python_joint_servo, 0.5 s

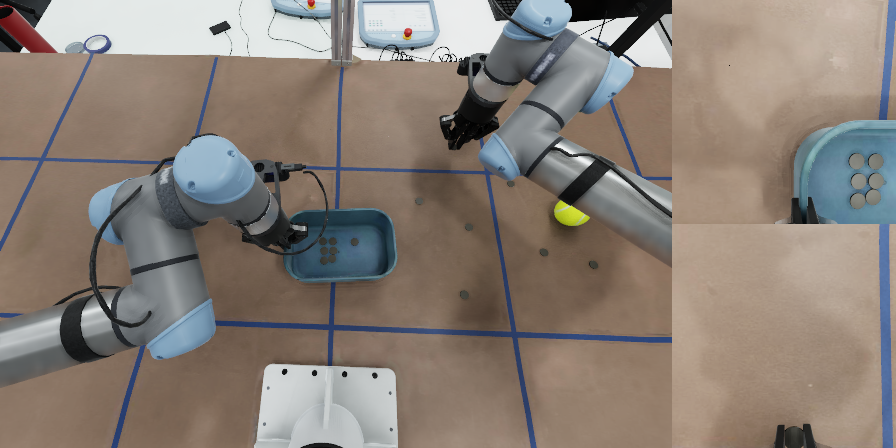R joints 52 -51 69 -75 124 50, 649 -304 57, 0 0 -100, -1 -100 0, 18. L joints -26 -123 -100 -97 -109 -78, 372 99 68, 1 -11 -99, 7 -99 11, 7. Camera 199 -14 647, 36 1 -93, 3 -100 0
right.servo_j([0.912, -0.895, 1.208, -1.308, 2.165, 0.868])
right.gripper.move(0.018)
left.servo_j([-0.451, -2.138, -1.752, -1.694, -1.900, -1.360])
left.gripper.move(0.007)

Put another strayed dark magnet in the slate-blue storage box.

right.servo_j([0.821, -0.946, 1.612, -1.615, 2.114, 0.950])
right.gripper.move(0.000)
left.gripper.move(0.000)
